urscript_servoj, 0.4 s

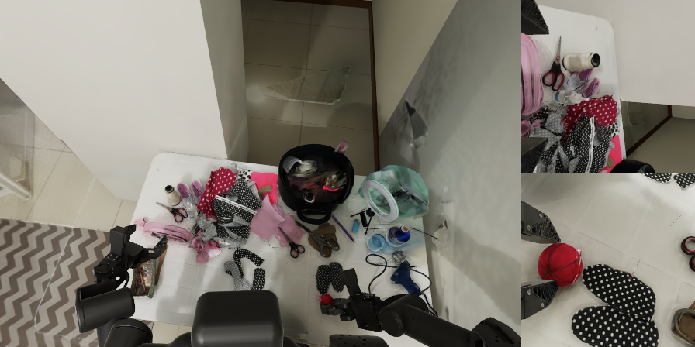R joints -27 -94 81 -128 -84 21 -6, 194 -288 31, 15 38 -91, 38 -87 -30, 43. L joints 21 13 27 -154 -7 72 -48, 378 328 234, 79 -22 -57, -27 -96 -1, 108. Camera 55 -46 1269, 47 2 -88, 5 -100 0
servoj([-0.4768, -1.6355, 1.4166, -2.2313, -1.4738, 0.3638, -0.1124]) # right
rq_move(152) # right
servoj([0.3676, 0.2210, 0.4738, -2.6811, -0.1150, 1.2593, -0.8438]) # left
rq_move(0) # left

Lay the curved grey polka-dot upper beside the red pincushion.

servoj([-0.5187, -1.7483, 1.3577, -2.3593, -1.5058, 0.4449, -0.1010]) # right
rq_move(98) # right
